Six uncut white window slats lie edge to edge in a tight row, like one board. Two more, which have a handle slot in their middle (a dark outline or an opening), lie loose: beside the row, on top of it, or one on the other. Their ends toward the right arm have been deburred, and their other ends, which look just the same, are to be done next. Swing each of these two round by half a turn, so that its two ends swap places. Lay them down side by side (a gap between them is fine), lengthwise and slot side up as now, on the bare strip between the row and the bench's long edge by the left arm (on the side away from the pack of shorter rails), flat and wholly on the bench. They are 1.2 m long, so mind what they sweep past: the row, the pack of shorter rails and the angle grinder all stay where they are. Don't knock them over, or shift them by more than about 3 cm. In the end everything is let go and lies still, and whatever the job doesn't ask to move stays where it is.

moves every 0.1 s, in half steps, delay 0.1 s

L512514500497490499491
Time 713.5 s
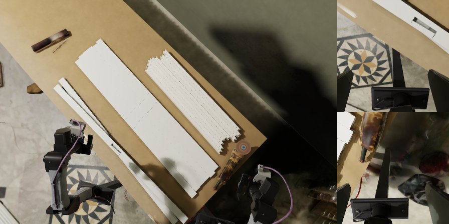C577 R598791223511590542597500474087 L390789274510588546598499479087

L523528500497482499491
L537548499494466499495
L542554493494454499500
L527532490499458498500
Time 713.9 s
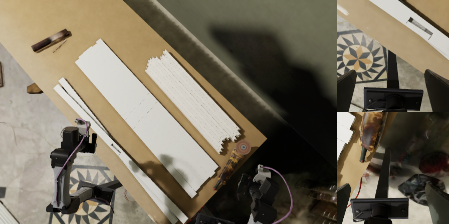C577 R598791223511590542597500474087 L396797275507591541599498487079

L525534494501454497500
L528540497501448497500
L525532494501458497500
L524538497499454498500
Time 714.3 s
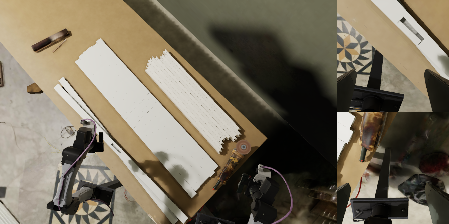C577 R598791223511590542597500474087 L402805273500593538600498506079

L529548501499450498500
L523540500499460498500
L523548502499456498500
L526558505497452499500
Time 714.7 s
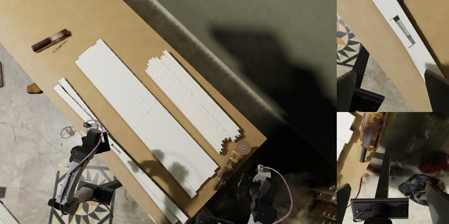C577 R598791223511590542597500474087 L406812273494593536597497524079

L521550504497460499500
L519556505496456500500
L520560506498452501500
L518552506498460501500
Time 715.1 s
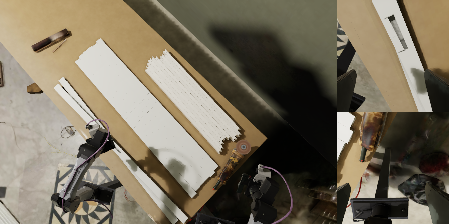C577 R598791223511590542597500474087 L411821272488595530591498542079

L514552503498462501500
L510548505500464500500
L509548504498466501500
L507542503498470501500
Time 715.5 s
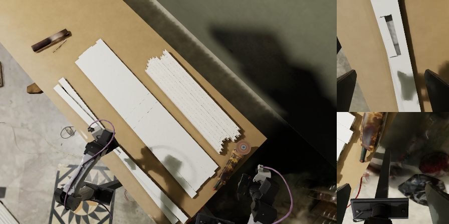C577 R598791223511590542597500474087 L413830272484595525583499557079

L505534504499474503500
L503528505501478502500
L500526504501482502500
L499524503501484502500
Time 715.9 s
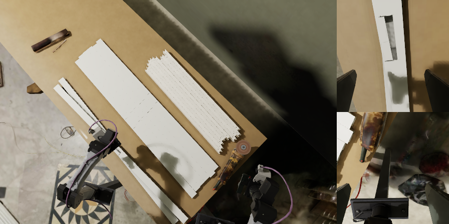C577 R598791223511590542597500474087 L414834272482596522576500565079

L499524503499484503500
L499524503499486503500
L499524503499486503500
L499518503499488503500
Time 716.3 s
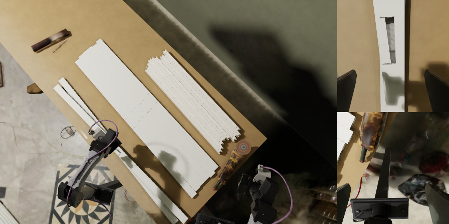C577 R598791223511590542597500474087 L414837272481596520572500569079

L499512503502492503500
L498508504502494503500
L498506504
L498504504
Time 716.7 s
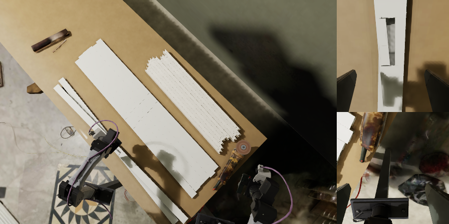C577 R598791223511590542597500474087 L414838272480596519570501571079

L498504504
L498504504
hold
hold
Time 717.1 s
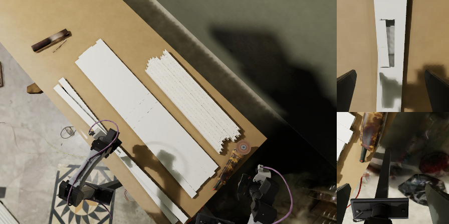C577 R598791223511590542597500474087 L414839272479596519569501572079

hold
hold
hold
L497530499
L494560499500504500500
